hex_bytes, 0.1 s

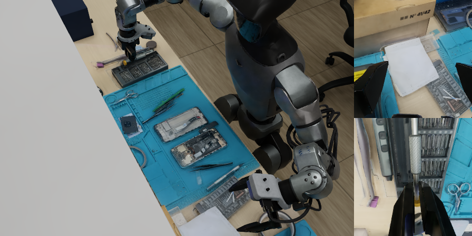R -154 790 823, -1 100 -2, 52 -1 -85, 5. L 130 698 270, -80 59 -6, -10 -3 99, 82. Camera 857, 0 81 59, 100 0 0

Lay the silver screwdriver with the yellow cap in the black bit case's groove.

7E97E97F580C7EA800FFF800800800800800800000
